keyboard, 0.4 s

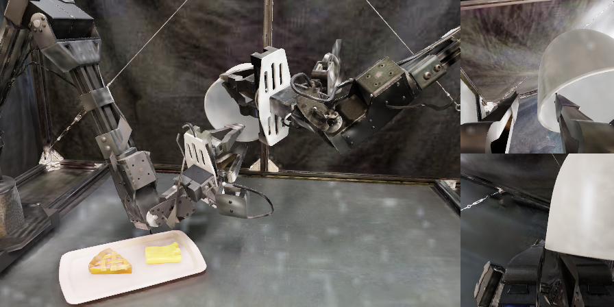R -1 95 670, -62 -19 76, 12 94 33, 5. L 19 204 708, 67 -32 67, -12 -94 -33, 39. Camera 392, 0 31 95, 100 0 0

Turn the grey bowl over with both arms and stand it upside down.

R> x5 L> a39 f9 s24 k2 q3 j2
